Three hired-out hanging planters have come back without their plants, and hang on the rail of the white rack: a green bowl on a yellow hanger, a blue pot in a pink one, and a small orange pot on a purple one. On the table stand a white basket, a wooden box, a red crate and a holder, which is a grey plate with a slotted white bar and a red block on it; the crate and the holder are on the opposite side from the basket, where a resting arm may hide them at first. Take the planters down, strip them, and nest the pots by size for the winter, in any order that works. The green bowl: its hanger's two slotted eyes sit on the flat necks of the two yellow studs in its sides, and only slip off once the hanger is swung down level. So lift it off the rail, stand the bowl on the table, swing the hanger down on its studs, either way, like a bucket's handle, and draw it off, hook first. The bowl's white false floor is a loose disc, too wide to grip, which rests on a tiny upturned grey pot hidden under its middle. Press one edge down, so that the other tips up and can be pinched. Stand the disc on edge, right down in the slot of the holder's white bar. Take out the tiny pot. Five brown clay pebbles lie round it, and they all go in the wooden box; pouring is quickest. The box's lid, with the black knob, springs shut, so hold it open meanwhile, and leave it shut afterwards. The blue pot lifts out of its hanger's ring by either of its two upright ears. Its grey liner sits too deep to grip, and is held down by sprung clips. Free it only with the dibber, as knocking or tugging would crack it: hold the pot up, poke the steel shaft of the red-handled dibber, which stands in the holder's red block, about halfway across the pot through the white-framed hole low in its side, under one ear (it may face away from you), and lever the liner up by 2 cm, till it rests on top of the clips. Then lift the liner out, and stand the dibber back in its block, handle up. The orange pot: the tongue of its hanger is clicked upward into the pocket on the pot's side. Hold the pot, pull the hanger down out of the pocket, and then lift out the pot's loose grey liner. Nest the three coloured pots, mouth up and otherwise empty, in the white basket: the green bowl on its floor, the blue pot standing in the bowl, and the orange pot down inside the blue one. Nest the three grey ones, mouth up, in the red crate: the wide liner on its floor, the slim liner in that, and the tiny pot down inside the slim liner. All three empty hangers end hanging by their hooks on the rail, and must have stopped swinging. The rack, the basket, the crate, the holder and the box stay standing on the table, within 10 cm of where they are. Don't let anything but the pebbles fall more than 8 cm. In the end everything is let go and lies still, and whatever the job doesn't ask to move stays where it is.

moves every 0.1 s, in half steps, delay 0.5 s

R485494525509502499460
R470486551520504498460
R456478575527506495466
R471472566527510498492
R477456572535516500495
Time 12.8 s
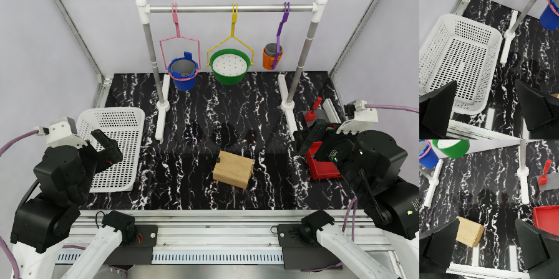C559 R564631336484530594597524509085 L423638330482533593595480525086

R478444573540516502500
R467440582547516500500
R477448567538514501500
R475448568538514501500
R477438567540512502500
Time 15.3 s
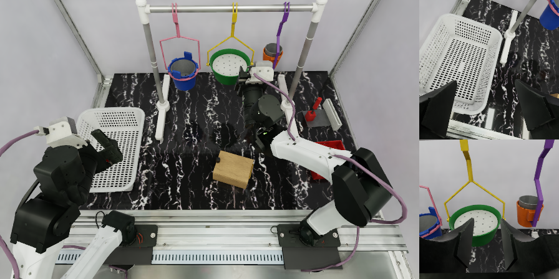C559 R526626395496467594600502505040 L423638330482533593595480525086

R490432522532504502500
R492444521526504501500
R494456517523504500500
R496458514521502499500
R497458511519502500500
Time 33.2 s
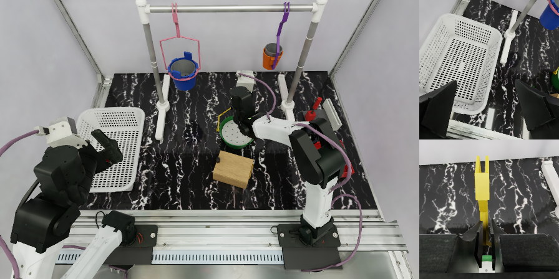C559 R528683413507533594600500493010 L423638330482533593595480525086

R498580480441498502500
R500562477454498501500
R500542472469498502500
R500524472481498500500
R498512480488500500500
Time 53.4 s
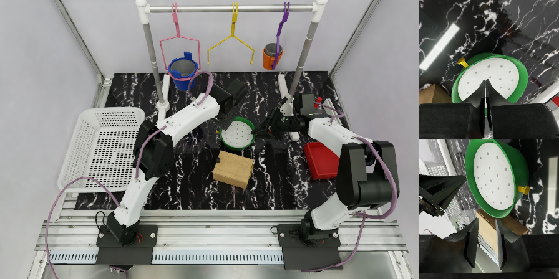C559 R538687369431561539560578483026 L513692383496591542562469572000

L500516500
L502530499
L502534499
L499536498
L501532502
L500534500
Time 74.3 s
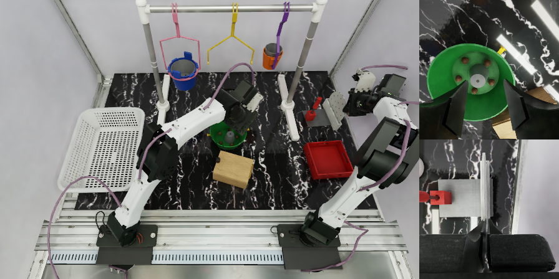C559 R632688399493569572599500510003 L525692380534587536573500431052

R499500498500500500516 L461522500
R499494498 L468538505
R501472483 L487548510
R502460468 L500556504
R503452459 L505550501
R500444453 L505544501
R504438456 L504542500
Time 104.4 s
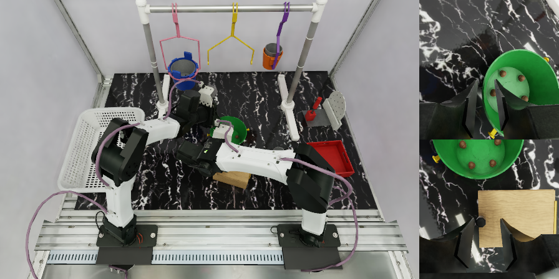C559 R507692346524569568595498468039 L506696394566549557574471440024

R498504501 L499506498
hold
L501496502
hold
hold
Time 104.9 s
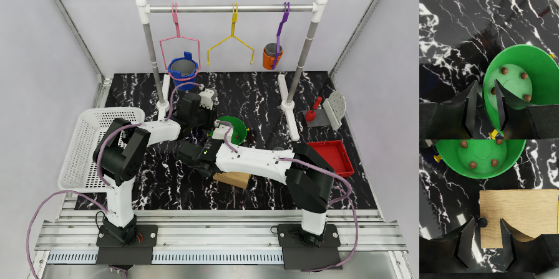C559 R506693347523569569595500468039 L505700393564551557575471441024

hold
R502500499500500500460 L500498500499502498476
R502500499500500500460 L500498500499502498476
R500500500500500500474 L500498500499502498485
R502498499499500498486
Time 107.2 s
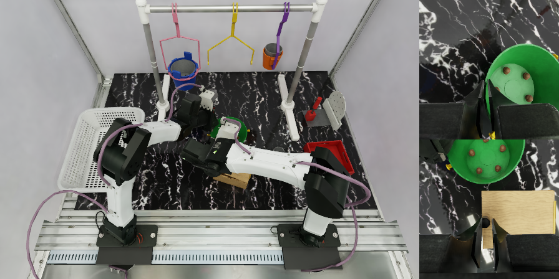C559 R508682346515567573594514468014 L506700393565551556575471440005

R577460469504494530490 L500444500
R577470469504494530490 L500426500
R572484469504494530490 L501410502
R563492472504494526490 L502398503510500497496
R543498479502492522490 L504396507513500495496
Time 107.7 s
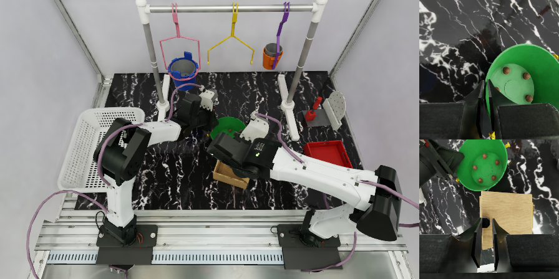C559 R520668342504564577590532469014 L506700393565551556575471440005

R530504484501492518490 L502400508513500495496
R521506488501492518490 L501410506510498494496
R514506489501492518490 L500416504510498494496
R512506488499492514490 L500418504510498494496
R502504492500492512490 L501424506511500496496
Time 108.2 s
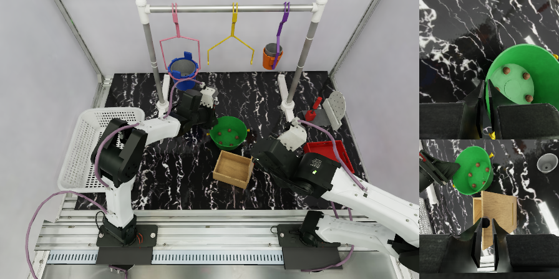C559 R538663336494559580583548471014 L505694392564555554575470442005

R497502495500492512490 L502428508513500495496
R497502495500492512490 L503434510513500495496
R499504494501492513490 L502438508512498493496
R502506492501492513490 L502438508512498493496
R500504493500492512490 L503436510514498492496
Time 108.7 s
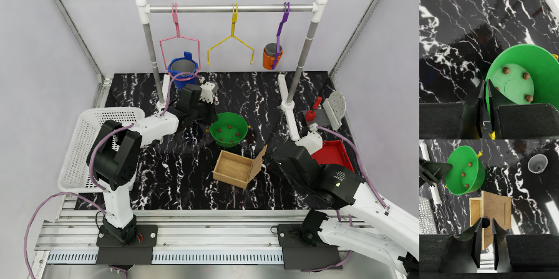C559 R544663334490557581579554471014 L505689392563556554576470442005

R495502496499492510490 L503440510515498494496
R487496498501492509490 L503454510511500496496
R485496498501492509490 L501478509507498496496
R485496498501492509490 L499502505
R485496498501492509490 L498514501
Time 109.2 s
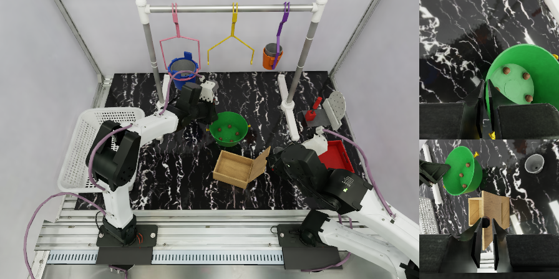C559 R547664333489556582578557472014 L505687391564555554575470442005

R485496498501492509490 L498514501
R485496498501492509490 L498516501
R486496499501494509490 L497518499
R488496500501494506490 L496518498
R490496499 L498520497
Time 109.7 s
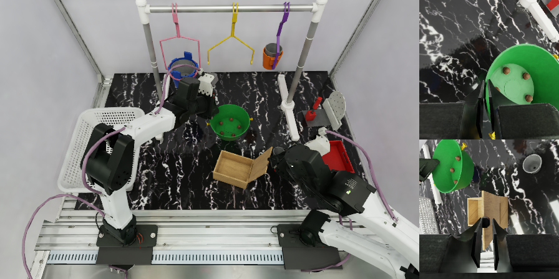C559 R547664333488556582577557472014 L506679393565550557574471440005

R493496500 L497520495
R497498499 L498514497
R498496501 L499510498
L500508500
L502506499
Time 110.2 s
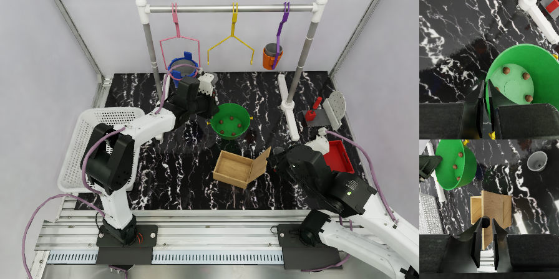C559 R546664333485556582576560473014 L506679393565549558574471440005

L500506500
L500506500
L500506500
L502506499
L500504500
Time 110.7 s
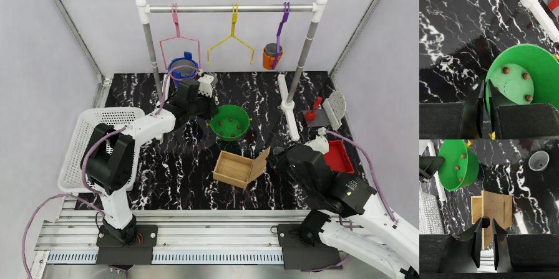C559 R546664333484555582576560474014 L505680393565550557575471440005

hold
hold
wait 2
L507494491505516504496
L511488484509530507496
L516484476513544511496
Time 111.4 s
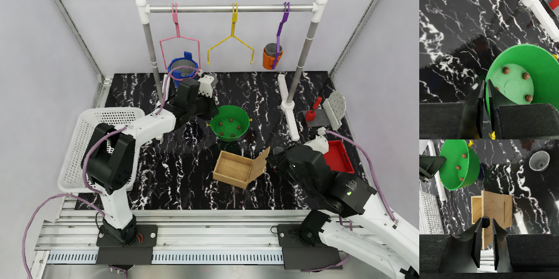C559 R546664333484555582576560475014 L505681393565550557575471440005

L522478471516552511496
L525470471518556510496
L523464472519558509496
L522466471519560509496
L520470467518560510496
L521474464518562510496
L519476461516562511496
L518476459516562511496
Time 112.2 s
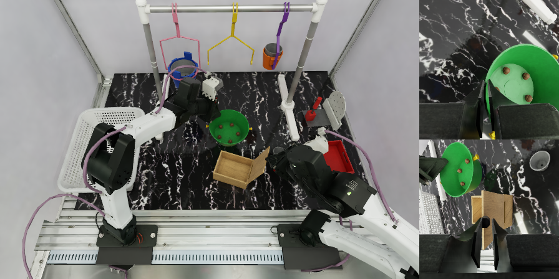C559 R545664333483555582576560475014 L508679389574551544560480422005

L516476456515562510496
L511468456525548511496
L508462455534534510496
L505456453543520510496
L504442451552514509496
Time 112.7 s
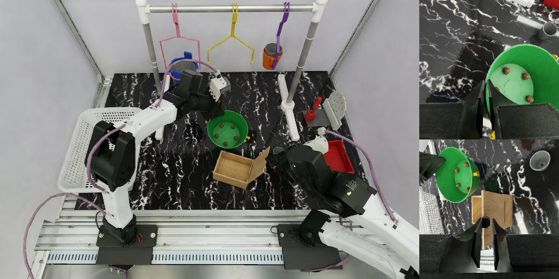C559 R545664333483555582576560475014 L512675386582552526534493406005

L506426452561510508496
L508426458564506506496
L506436464564504506496
L505444469567500507496
L505444469569500506496
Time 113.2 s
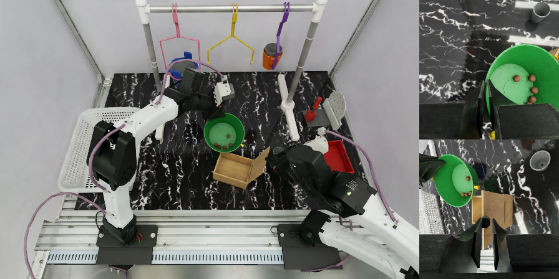C559 R545664333483555582576560475014 L512674381581554521517511402005

L505442469570500505496
L505448469569498506496
L504454472566498505496
L503458473563496504496
L500462472559496505496
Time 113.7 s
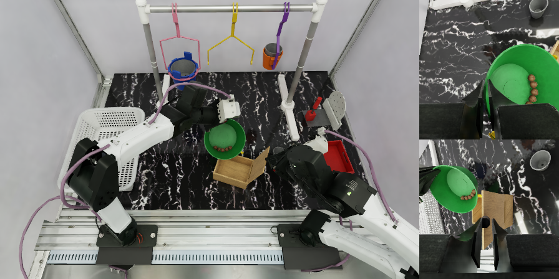C559 R545664333483555581576560475014 L514667372580550534512542410005

L499464470556496504496
L499466470556494504496
L498464469556494504496
L497460467555494502496
L497458467553494503496
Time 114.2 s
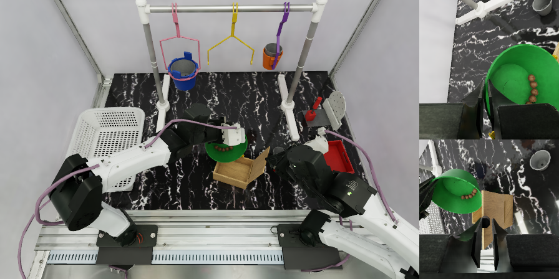C559 R545664333483556581576560475014 L516665363579540547508569428005

L497456464553494503496
L497456464553494503496
L496454465551494500496
L493452476543494498496
L492450482539494495496
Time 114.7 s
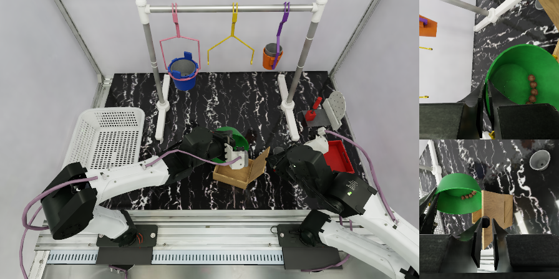C559 R545664333483556581576560475014 L517664355578529555504585448005

L492450486535494496496
L494454485534494494496
L497460483530496496496
L497464483527496495496
L497470483527496498496
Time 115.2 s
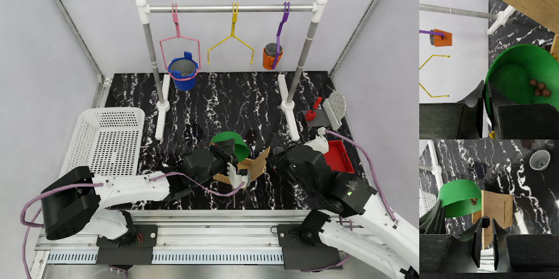C559 R545664333483556581576560475014 L518664348577521560500595468005

L498476485524496497496
L498480489518496499496
L497482495513498499496
L496482498511498498496
L496484498509498499496
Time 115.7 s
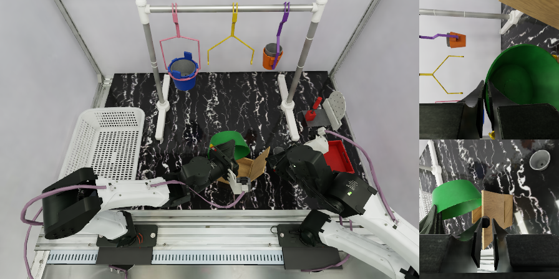C559 R545664333483556581576560475014 L518661345577512562501598480005

L496486498509498499496
L496486498509498499496
L496488498506498499496
L499490498
L499494498
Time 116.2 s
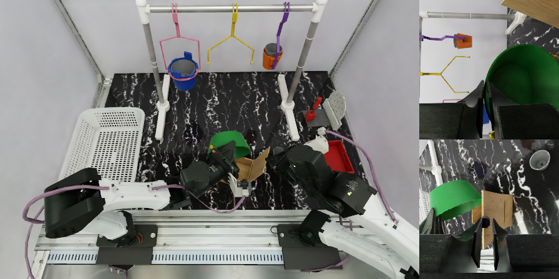C559 R545664333483556581576560475014 L519660344577509563501599485005

L500496500
hold
hold
hold
hold
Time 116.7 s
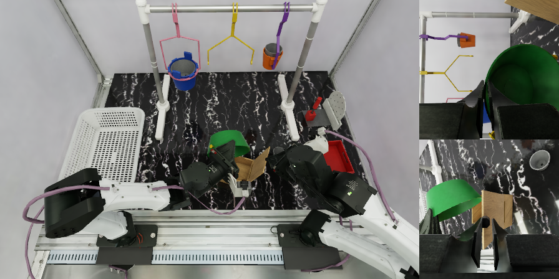C559 R545664333483556581576560475014 L518659344576507564501599488005

hold
hold
hold
hold
hold
hold
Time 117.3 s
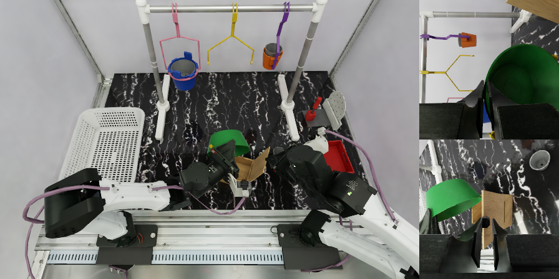C559 R545664333483556581576560475014 L518659344576506564502599488005

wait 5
L496490528487500498496
L491480556472502496496
L491478556472502496496
L492466570463502492496
L500472563458506492496
L507488547460510496496
L493490551459506494496
L484502547456502493496
L457508537459494485496
L436504526464482475496
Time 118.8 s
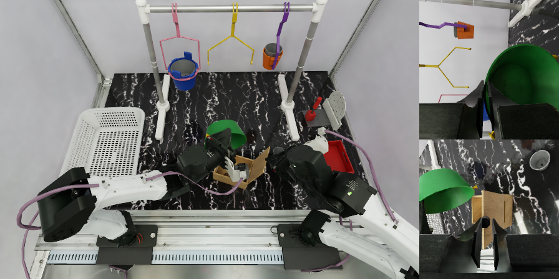C559 R545664333483556581576560475014 L516654355575513565505597475005

L419508508470474469496
L407508497475470466496
L427510499482476473496
L423506508484470472496
L418502511486466469496
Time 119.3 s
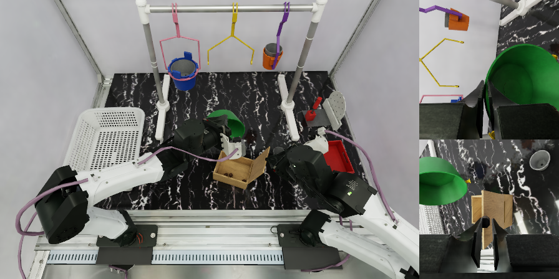C559 R545664333483556581576560475014 L510651365573520565514589457005

L433502509489472474496
L422498509489468469496
L417494509490466467496
L431500509490472471496
L422502509489468469496
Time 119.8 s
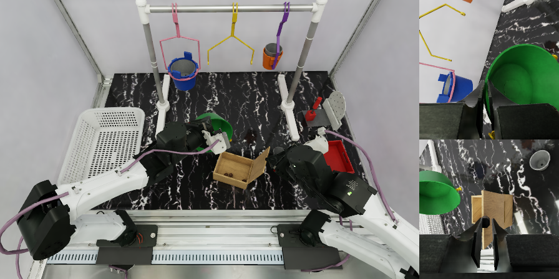C559 R545664333483556581576560475014 L497653363566517573534580451005

L419502508488468468496
L432506508489472474496
L422506506488470472496
L420510506485468471496
L433520505484474477496
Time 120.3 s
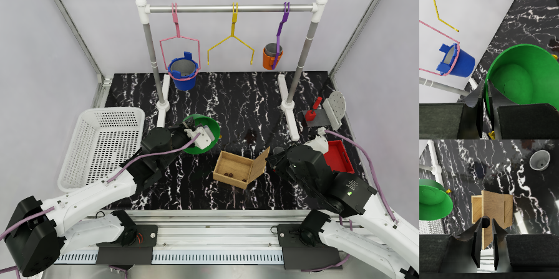C559 R545664333483556581576560475014 L483652364555512583553571454005

L421524505483470475496
L418526502480468475496
L432530503481474479496
L424528501481470476496
L421530500479470473496
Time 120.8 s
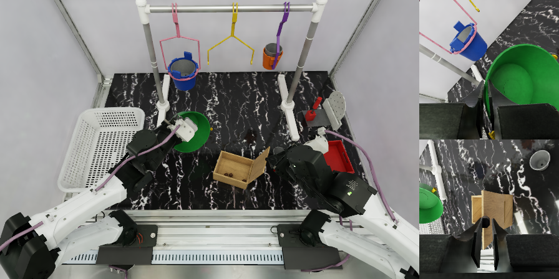C559 R545664333483556581576560475014 L469649365541506591572559463005

L436532501481474479496
L424530501480472475496
L424532501479472473496
L439530499481478476496
L430524500482474473496
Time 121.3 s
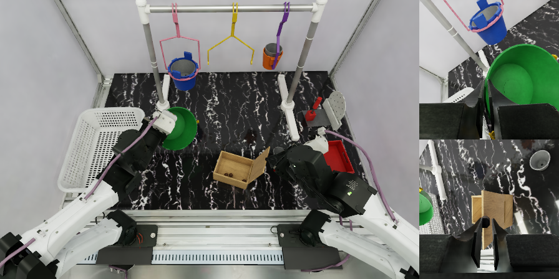C559 R545664333483556581576560475014 L457649365527506596585546473005

L432520499483474471496
L446516499485480474496
L433508500485476471496
L436498501488476468496
L450490502493482472496
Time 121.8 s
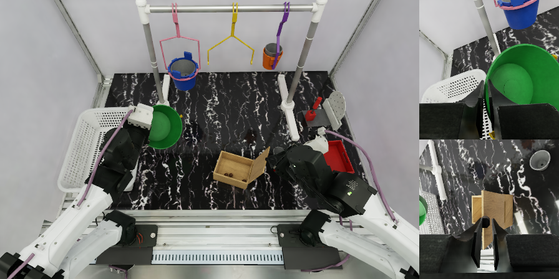C559 R545664333483556581576560475014 L442651365509511599594533488005

L440490501492478470496
L438496502491478468496
L453496502491482473496
L439500503489478469496
L439506503488476468496
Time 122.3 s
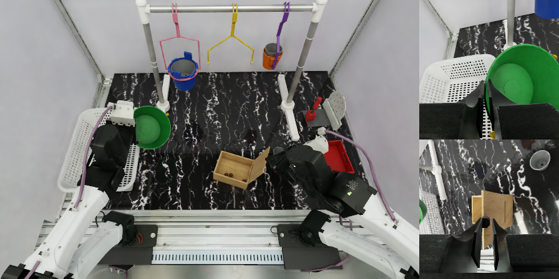C559 R545664333483556581576560475014 L427654365492518598598518504005

L452504505490482471496
L441512502491476468496
L441518502490478467496
L456514505493482472496
L445524505492478470496
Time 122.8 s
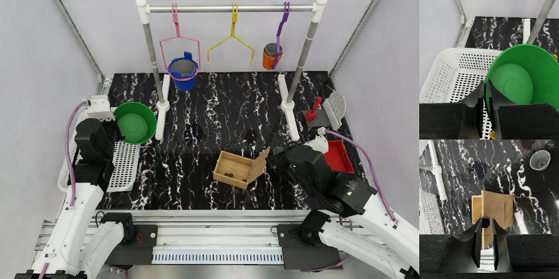C559 R545664333483556581576560475014 L415654364481524595598505519005

L447530506493476469496
L455524506494480471496
L446534504494476471496
L449538505496476470496
L455534506497478472496
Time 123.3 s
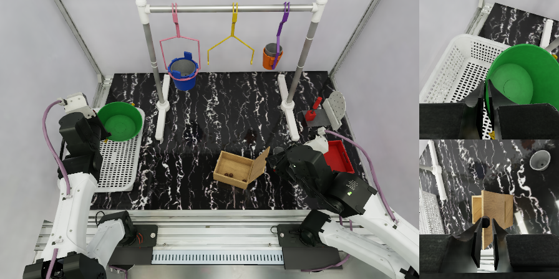C559 R545664333483556581576560475014 L403658364468533589593493536005

L449544507499476470496
L450546509500476472496
L459536513503482477496
L466550513503484482496
L477562512505488485496
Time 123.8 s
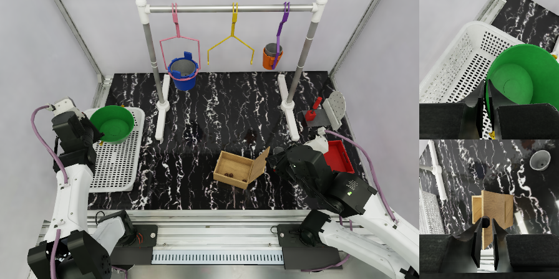C559 R545664333483556581576560475014 L392667363460544580584483551005

L485552509506492487496
L490568506503494489496
L493562509505498492496
L497560511507500496496
L498558508504500495496
